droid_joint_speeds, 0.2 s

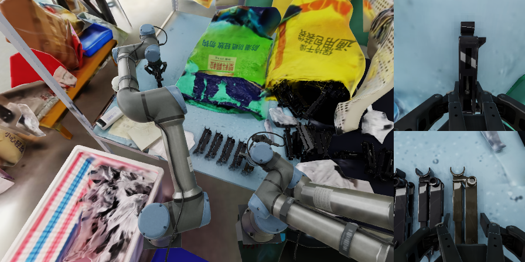R joints -42 -49 -163 -52 72 72, 279 -220 36, 30 -13 -95, -44 -90 -1, 54. L joints -78 -150 -38 -83 91 1, 859 266 55, -2 0 -100, 18 -98 0, 29. Camera -120 48 1013, 51 -1 -86, -4 -100 -2

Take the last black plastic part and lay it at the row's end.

[-0.02, 0.15, 0.10, -0.25, 0.01, -0.02, 0.37, 0.00, 0.02, 0.10, -0.12, 0.00, 0.00, 1.00]
